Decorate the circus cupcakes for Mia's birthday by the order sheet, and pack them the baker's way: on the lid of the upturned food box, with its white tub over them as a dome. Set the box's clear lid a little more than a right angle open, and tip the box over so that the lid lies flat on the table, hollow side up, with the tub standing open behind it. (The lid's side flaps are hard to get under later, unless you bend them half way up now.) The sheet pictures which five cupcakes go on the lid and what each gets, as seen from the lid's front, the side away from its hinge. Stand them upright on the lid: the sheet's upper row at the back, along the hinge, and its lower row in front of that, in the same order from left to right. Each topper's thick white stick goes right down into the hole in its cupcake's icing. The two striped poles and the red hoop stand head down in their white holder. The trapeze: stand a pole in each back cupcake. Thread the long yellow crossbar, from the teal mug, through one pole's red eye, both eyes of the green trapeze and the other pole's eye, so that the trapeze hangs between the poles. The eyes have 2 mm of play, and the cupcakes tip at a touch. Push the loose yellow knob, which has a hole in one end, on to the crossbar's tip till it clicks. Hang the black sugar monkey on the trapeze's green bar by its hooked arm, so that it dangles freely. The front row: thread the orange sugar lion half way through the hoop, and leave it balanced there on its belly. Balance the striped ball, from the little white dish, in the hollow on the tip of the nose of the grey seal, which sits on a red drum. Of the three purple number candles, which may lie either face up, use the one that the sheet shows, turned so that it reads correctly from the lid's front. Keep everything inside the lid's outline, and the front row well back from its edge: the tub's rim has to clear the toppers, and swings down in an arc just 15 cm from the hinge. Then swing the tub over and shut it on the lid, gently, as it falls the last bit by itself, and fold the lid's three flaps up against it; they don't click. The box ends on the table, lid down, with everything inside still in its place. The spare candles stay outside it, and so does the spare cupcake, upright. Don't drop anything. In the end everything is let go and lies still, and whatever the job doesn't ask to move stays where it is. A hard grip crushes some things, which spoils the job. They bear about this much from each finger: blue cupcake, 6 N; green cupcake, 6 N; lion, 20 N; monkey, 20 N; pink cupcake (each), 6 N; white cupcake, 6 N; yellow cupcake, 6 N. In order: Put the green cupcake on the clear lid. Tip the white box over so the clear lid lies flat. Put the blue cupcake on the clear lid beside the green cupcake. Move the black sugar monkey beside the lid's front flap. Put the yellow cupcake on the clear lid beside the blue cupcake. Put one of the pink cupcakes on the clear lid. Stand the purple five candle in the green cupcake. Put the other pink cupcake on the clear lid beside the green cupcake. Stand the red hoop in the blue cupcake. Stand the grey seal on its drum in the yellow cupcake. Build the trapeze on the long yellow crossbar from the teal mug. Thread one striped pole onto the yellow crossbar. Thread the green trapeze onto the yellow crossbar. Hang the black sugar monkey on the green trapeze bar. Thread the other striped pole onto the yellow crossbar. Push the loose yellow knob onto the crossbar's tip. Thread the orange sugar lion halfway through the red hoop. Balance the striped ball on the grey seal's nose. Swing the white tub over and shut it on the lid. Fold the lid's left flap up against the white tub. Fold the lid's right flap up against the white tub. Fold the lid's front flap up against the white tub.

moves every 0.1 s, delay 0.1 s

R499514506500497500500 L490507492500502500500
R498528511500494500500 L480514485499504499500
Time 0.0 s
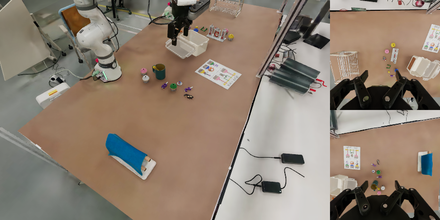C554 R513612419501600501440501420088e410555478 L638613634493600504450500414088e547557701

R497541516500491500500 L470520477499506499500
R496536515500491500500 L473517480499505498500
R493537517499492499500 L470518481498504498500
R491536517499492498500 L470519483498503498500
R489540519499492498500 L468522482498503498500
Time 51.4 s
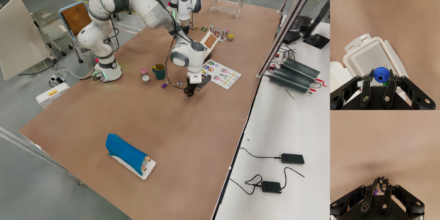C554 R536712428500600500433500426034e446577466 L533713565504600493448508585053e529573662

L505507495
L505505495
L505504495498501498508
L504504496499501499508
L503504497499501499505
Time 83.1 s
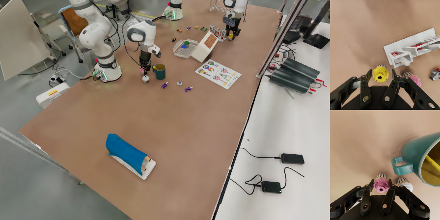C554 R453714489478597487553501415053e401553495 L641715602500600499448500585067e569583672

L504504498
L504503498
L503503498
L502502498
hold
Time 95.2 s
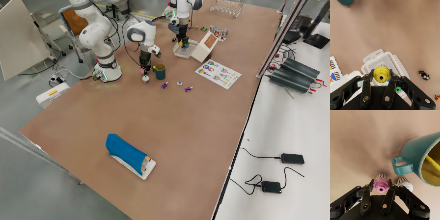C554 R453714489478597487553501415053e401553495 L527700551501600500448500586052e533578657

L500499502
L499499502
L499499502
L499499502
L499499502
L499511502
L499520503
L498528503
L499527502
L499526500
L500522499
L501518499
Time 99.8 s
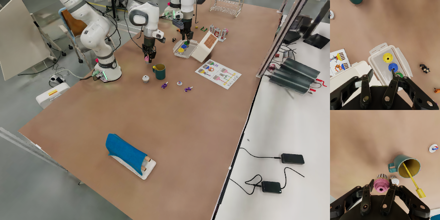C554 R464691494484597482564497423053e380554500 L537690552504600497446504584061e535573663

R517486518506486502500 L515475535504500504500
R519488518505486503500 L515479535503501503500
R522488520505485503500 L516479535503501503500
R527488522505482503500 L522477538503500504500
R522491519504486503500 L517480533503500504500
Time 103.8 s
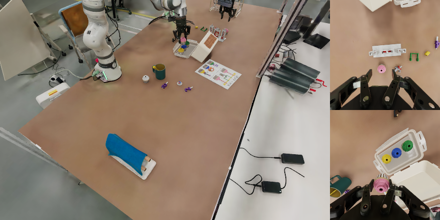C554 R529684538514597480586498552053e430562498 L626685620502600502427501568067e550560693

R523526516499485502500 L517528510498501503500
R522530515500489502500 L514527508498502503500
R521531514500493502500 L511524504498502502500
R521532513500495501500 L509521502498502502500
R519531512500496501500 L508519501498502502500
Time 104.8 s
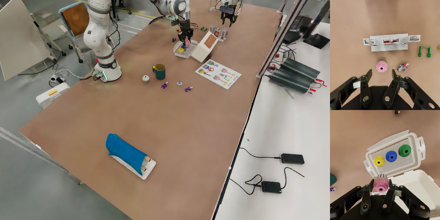C554 R538693545516597481577500564053e441570499 L634700626502600501425500567067e558565689

R512524506500498500500 L506511501498503502500
R511522504 L505509501499502502500
R509521503 L503506500499502502500
R508519502 L502504498499502502500
R507518502 L502502498498502502500
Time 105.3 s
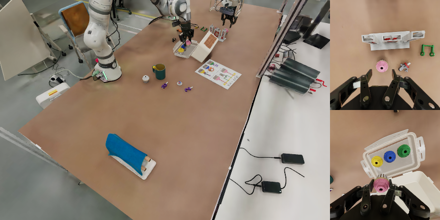C554 R540695546517597481576500565053e443571500 L635703627502600501426500567067e560566689

R507518502 L502502498498502502500
R507518503 L501502498499502502500
R506516503 L500502498499502502500
R504512502 L499502498
R503506501 L498501498
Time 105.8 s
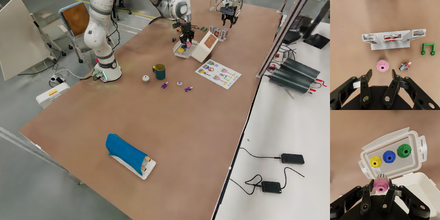C554 R541699546517597481575500566053e445573500 L636703626501600501427500568067e561567688

L498500498
R500497500 L498499499
R499496500 L498499500
R498497499 L498499501
R497498499 L499499502
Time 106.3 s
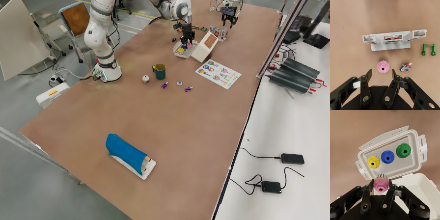C554 R542700547517597481575500566053e447575501 L636703626500600500427500568067e561567688

R497498498 L499499502
R497498498 L499499501
R497498498
R497498498
R497498498
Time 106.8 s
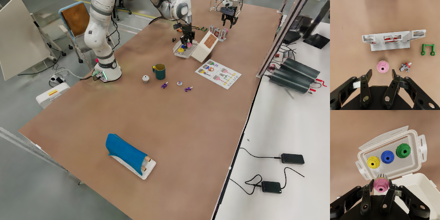C554 R542700547517597481575500566053e447575501 L636703626500600500427500568067e561567688

R497511498 L499509501
R497522498 L499516500
R498530498 L499522500
R500533501 L500524500
R502532503 L502523498
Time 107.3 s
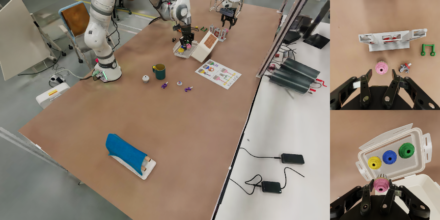C554 R541703545517596480576500565053e447575501 L635706627498600501427498568067e562568688

R503529504 L504520497
R504523504 L505516497
R505518504 L505513497498500497500
R506515504 L506512497498500497500
R506513504 L505512497499500497500
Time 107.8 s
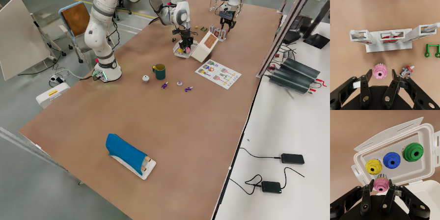C554 R540710545516597480576501565053e450578502 L634712627498600501427498568067e565571686

R506513504 L505513498
R506514505 L505513498
R506512505 L505510498
R506511505 L506508498
R506509505 L506505497
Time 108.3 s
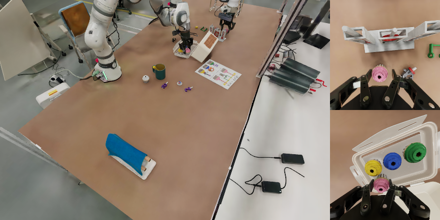C554 R540712545517597480576501565053e451579502 L634715627498600501427498568067e566572685

R507508504 L506504497499500497500
R507508504501499500507 L506503498499500497500
R506508504501499500507 L506503498
R505507504501500500506 L504503499
R503505502 L503503500
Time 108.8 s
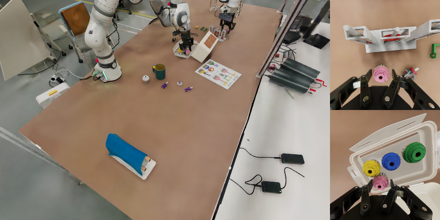C554 R541713546517597480575500566060e451580502 L635716626499600500427499568067e566572685

R502502501 L502502501
hold
hold
hold
hold
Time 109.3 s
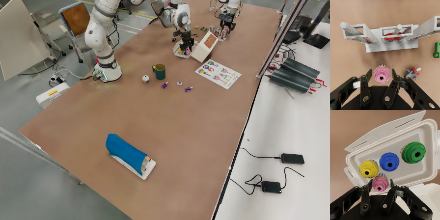C554 R542715546517597481576500566060e453581502 L636717626500600500427500569067e567573684

R498499499
R498499499
R498499499
R498499499
R498499499
R498499499
R498499499
R498499499
R498499499
R498499499
R498499499
R498499499
R499499499
R499499499
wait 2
R498492498 L499499501500500500519
R498485498 L499499501500500500519
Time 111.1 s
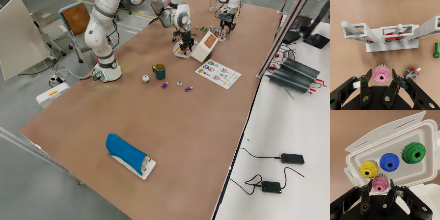C554 R542715546517597481575500566060e452581502 L636717626500600500427500568068e567573684

R498472498 L499499501500500500515
R497462498 L499499501500500500505
R491456491
R485454484501500503500
R481457479501500504500
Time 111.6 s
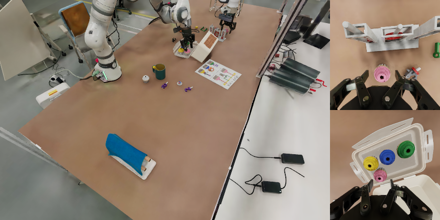C554 R543704546520596480576498565060e448576501 L636716626500600500427500568085e567573684

R477463471504505503500 L499500500500500500481
R474468467507510502500 L499500500500500500481
R475475470508511502500 L499500500500500500485
R474478468510512501500 L500500499500500500495
R474480468511514500500
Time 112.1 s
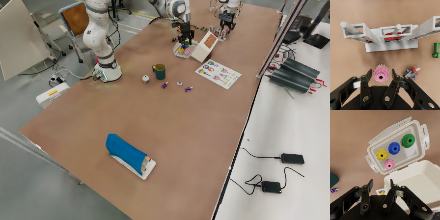C554 R537691534517597482582496556060e437566497 L636716626500600500427500568066e567572685

R478485474510512499500
R478485472510513499500
R476486471511514499500
R479488473511513499500
R478488469510513498500
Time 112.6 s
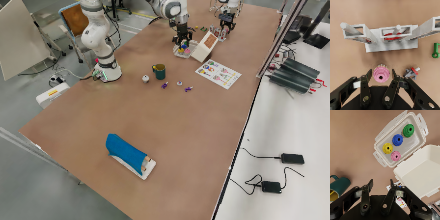C554 R530687522515598488592490538060e425560493 L635716626500600500427500568066e567572685

R478489467510513498500
R479490469510512498500
R479492466510513498466
R479493463510514498466
R481494465509513498468
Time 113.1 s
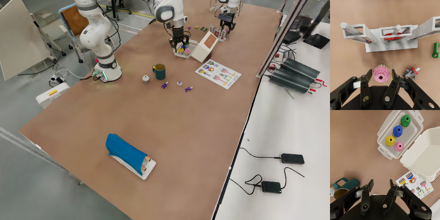C554 R521684509514599496597487518053e414555492 L635716626500600500427500568066e567572684

R481495463509513498479
R481497463509514498489
R483498466509513499500
R483500464509513499500
R484502463510514499500
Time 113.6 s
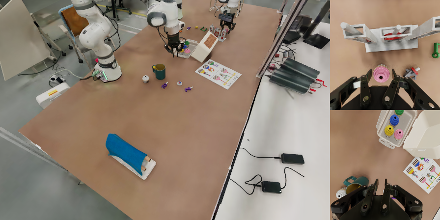C554 R513685494513599503599487496026e406553492 L636716626500600500427500568066e567572684

R486503467509513499500
R486506466509513499500
R486508465509514499500
R489507471508512499500
R489511469509514500500
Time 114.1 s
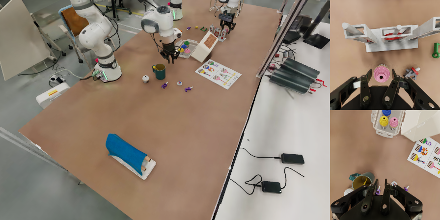C554 R505688480513599510596490475026e403553491 L636716626500600500427500568066e567572684

R490514468509515500500
R494512474508512500500
R494518473509514501500
R496522476509514501500
R499521480508512501500
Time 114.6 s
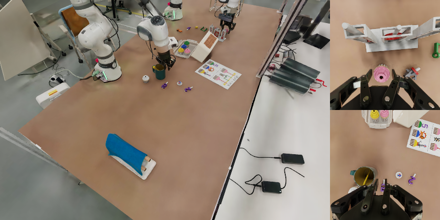C554 R498692470513598517589496455026e403553488 L636716626500600500427500568066e567572684

R502524482506507500500
R505523486504503499500
R507522488503501499500
R508520490
R509517490
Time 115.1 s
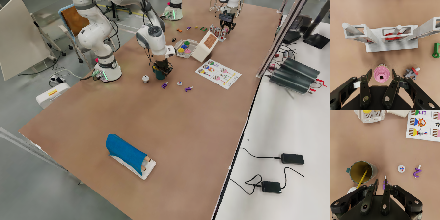C554 R494700464513597521584501446026e408554485 L636716626500600500427500568066e567572684

R510515491
R511513491
R511512491502499498500
R511512491
R512511492
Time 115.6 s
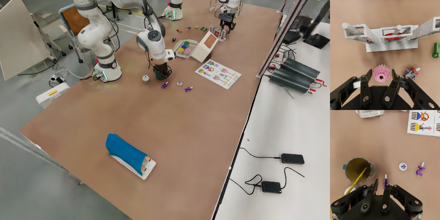C554 R493704463512597521584501445026e412555483 L636716626500600500427500568066e567572684

R513508493501499497500
R514506494501499497500
R514504495501499497500
R514503496501499498500
R514502496501498498500
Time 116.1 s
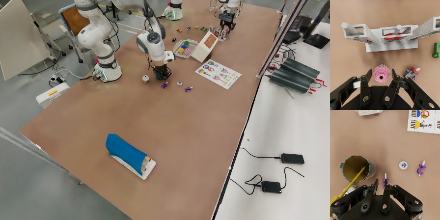C554 R493706462512597521583501445026e414555482 L636716626500600500427500568066e567572684

R514502496501498498500
R512503496
R508503497
R505503499
R502501501
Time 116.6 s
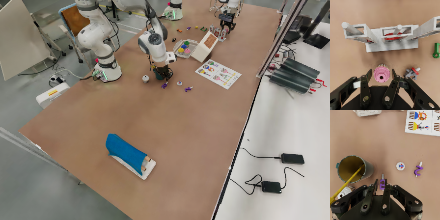C554 R496706460514597522584500446026e416556481 L636716626500600500427500568066e567573684

R500499502
R499498503
R499498502
R498498501
R498498500
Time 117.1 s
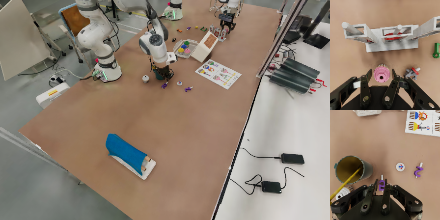C554 R497707461514597522584500446026e417557480 L636716626500600500427500568066e567573684

R498498500
R498498500
R498498501
R498498501
R499508504 L499500501500500500486
R500515506 L499500501500500500486
R500521507 L499500501500500500490
R501525506
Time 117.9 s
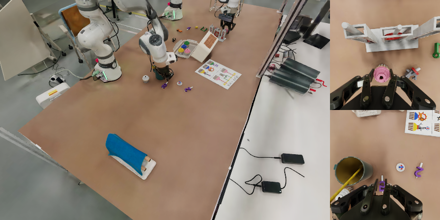C554 R497707462515596522584500445026e418557480 L636716626500600500427500568053e567573684

R502526504
R503524503
R504521502
R505516501
R506513501 L499497501
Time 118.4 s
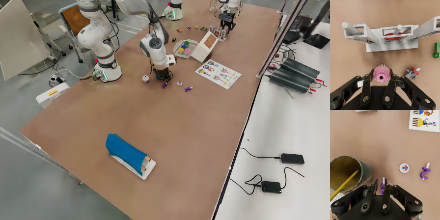C554 R496713463514597522584500445026e422559479 L636716626500600500427500568052e567573684

R507512500 L499494500
R507511500 L499491501
R506510500 L499490501
R506509500 L499490501
R506508500 L499490501
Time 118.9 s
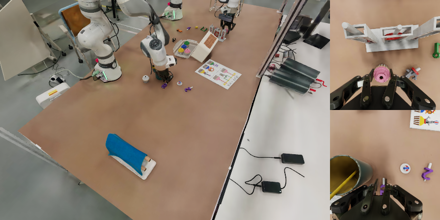C554 R496715464514597522584500445026e424560478 L636716626501600500427500568052e567572684

R506508500 L499491501
R506508499 L499491501
R505507500 L499492501
R503506500 L499495501
R502503500 L499498501
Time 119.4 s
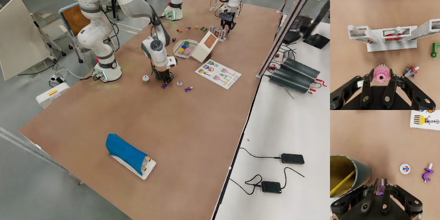C554 R497717464514597522584500446026e425560477 L636714626501600500427500568052e566572685

L498500501
L498502501
R499498500 L498502500
R499498500
R498498500
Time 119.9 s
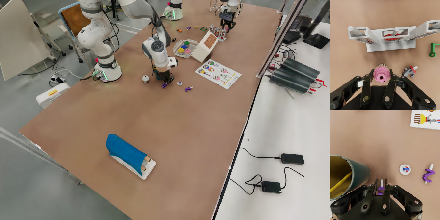C554 R498718464514597522584500446026e427561477 L636714626500600501427500568052e565571685

R498498500
R498498500
R498498500
R498498500
R498498499
R498498499500501500474 L500485498
R498498500500501500474 L499470498
R498498500500500500476 L499469498
R498499500500500500487 L493462498
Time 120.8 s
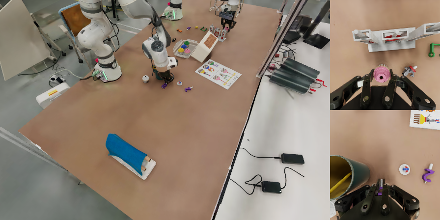C554 R498717464514597522584500446010e427561477 L636710625501600500427501568052e564570686

R498499501500500500493 L488459496
R498500501500500500493 L483456495
R499500500500500500493 L484464496
L481464494501502502500
L478465492501504502500
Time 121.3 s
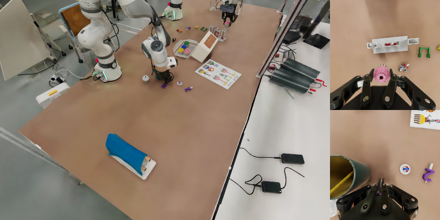C554 R497717464514597522584500446007e426561477 L633696623502600500428501569052e557564690

L475463489501506502500
L479470491500506501500
R500495500 L477471489500508501500
R500491500 L474471488500510501500
R500486500 L470470486501513502500
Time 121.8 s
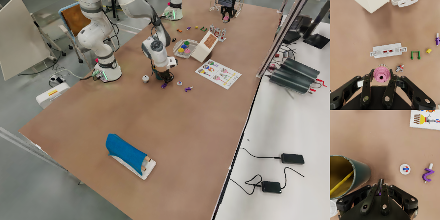C554 R498717464514597522584500446007e426561477 L626684618502600500432501573052e550560694

R499487501 L475475488501512502500
R498486502 L473477486500513502500
R496485503 L471478484500514502500
R496484503 L467478481500515502500
R495487503502500503493 L473482485500512501500
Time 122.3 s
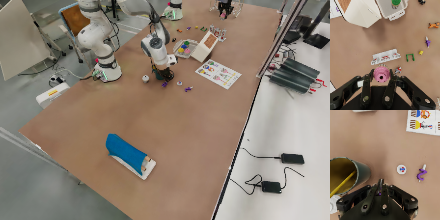C554 R499712463516596521584497446007e423559479 L616675611501600500442501582052e544557696

R495491503501501503493 L471484483500513501500
R495495503501501503493 L469486481501514501500
R495498503501501503493 L464487479501515502500
R495499503501500503493 L471489482501512502500
R496500503501500503493 L470491481500513501500
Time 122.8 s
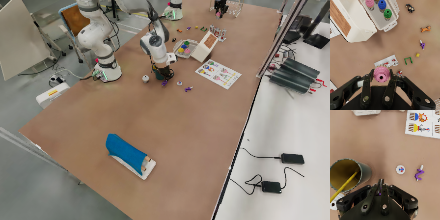C554 R498710463517596521584497446007e420558480 L604669603501600500454501589052e540556696

R497499502 L470493479500514501500
L466494475500515502500
L472496480501512502500
L471499479501513502500
L471501477501514502500
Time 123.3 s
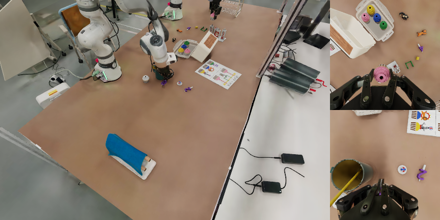C554 R497710464514597522584500446007e419557480 L591667596501600499467501594052e537555695

L468503473501515501500
L474504476501513501500
L474509474501514501500
L476514472501515501500
L474518469501516501500
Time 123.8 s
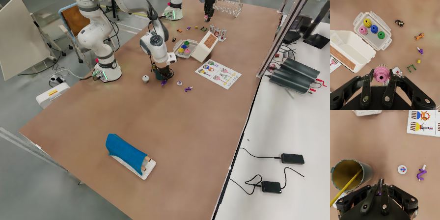C554 R497710464514597522584500446007e419557480 L578668589501600499480501598052e535556694

L481516472500513500500
L482520470500514500500
L482524469499515499500
L480528467499517499500
L484525471499514500500
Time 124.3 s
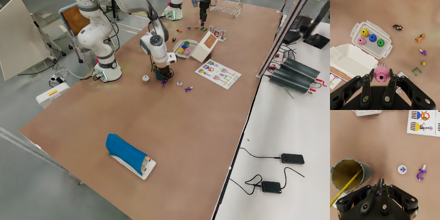C554 R497710464514597522584500446007e419557480 L567674582500600500495500600052e537558689

L485529472500514500500
L487533472499514500500
L486536471499515500500
L488532473499513500500
L492531476499509500500
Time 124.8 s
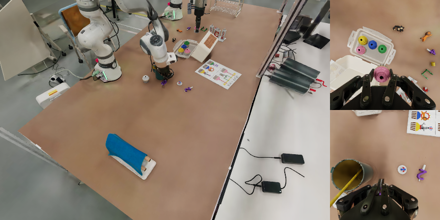C554 R497710464514597522584500446007e419557480 L558684576500600501509499600052e539561682

L496529478499506500500
L499526481499504499500
L500524482499503499500
L501521483
L502518484
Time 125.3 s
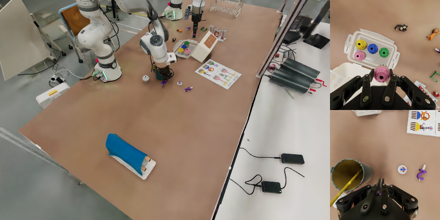C554 R497710464514597522584500446007e419557480 L554693573499600501515499599052e542565676

L503516485
L503514486
L504514486
L504514486
L505513487
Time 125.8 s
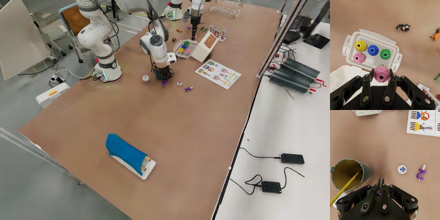C554 R497709464514597522584500446007e419557480 L552697572499600501516499599052e543567674

L506510487
L507508488
L507506489
L507506489
L507506489
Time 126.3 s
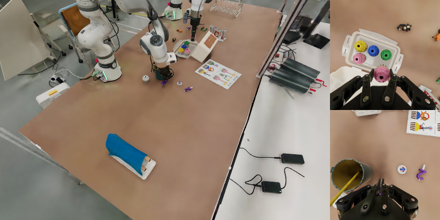C554 R497709464514596522584500446007e419557480 L552698571499600501516499599052e544568672

L506506490
L504505493
L502503496
hold
hold
